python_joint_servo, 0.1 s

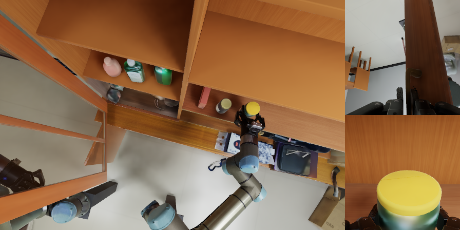R joints 51 -75 86 -161 -57 163, 747 -554 877, 90 -4 -43, -4 -100 0, 69. L joints 85 -100 57 -14 -141 132, 197 212 1062, -42 -74 -53, 87 -50 0, 12. Camera 444 -223 1919, 18 4 -98, 22 -98 0
right.servo_j([0.887, -1.313, 1.509, -2.806, -0.994, 2.838])
right.gripper.move(0.069)
left.servo_j([1.481, -1.742, 0.996, -0.238, -2.454, 2.302])
left.gripper.move(0.012)

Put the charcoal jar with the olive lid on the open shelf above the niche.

right.servo_j([0.896, -1.293, 1.508, -2.829, -1.001, 2.844])
right.gripper.move(0.029)
